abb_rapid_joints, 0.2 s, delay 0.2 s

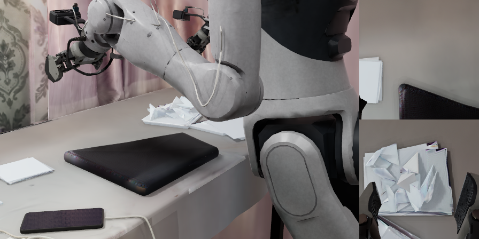R joints -79 -76 98 -116 -60 -9 78, 461 -252 192, 63 28 -72, 25 -96 -15, 80. L joints 90 -84 -92 -125 78 -7 -64, 454 235 224, 79 -13 -60, -16 -99 1, 121. Camera -445 994 451, 57 -77 -30, -80 -60 0
T_ROB_R: MoveAbsJ [-79.4,-75.9,98.2,-116.1,-60.5,-9.3,78.4], vmax, fine, tool0;
T_ROB_R: g_MoveTo 80.3;
T_ROB_L: MoveAbsJ [89.5,-84.2,-92.1,-125.5,77.8,-6.5,-63.6], vmax, fine, tool0;
T_ROB_L: g_MoveTo 120.6;

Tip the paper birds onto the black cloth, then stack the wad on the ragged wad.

T_ROB_R: MoveAbsJ [-69.0,-65.9,96.8,-95.9,-43.7,-13.6,84.5], vmax, fine, tool0;
T_ROB_R: g_MoveTo 25.3;
